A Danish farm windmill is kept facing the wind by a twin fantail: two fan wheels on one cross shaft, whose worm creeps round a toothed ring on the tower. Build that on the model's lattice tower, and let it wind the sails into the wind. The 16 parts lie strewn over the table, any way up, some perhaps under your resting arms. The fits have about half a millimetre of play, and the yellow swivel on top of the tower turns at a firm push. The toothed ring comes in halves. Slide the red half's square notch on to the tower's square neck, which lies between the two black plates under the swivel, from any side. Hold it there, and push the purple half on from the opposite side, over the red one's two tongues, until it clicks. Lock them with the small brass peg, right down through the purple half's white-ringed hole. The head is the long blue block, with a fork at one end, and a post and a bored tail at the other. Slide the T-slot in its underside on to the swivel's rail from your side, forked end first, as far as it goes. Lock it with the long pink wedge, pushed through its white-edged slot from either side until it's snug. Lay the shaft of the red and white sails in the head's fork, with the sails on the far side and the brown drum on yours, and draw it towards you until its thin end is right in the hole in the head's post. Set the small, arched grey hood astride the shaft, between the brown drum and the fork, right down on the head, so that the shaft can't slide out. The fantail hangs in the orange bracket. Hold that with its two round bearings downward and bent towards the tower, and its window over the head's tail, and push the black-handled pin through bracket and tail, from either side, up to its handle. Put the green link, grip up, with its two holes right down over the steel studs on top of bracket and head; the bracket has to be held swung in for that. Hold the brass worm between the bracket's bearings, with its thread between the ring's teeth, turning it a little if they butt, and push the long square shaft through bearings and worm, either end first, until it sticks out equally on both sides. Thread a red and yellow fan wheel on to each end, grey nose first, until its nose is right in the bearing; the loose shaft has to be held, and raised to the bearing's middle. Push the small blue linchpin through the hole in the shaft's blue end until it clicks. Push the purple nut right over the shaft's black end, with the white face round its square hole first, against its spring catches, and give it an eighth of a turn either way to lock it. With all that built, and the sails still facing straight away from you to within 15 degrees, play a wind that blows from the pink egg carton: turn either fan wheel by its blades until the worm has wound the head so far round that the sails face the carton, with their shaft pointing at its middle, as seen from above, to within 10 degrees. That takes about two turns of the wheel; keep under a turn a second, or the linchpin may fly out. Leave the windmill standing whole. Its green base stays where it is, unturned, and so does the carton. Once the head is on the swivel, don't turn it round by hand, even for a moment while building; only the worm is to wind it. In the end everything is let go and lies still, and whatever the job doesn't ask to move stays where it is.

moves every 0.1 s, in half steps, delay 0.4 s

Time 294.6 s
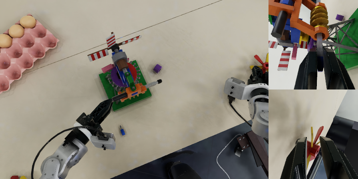C574 R588698326518552584495416553018e594648257 L483680296562512577511597477008e450661220

R508506514
R506506517
R507504515
R506502511
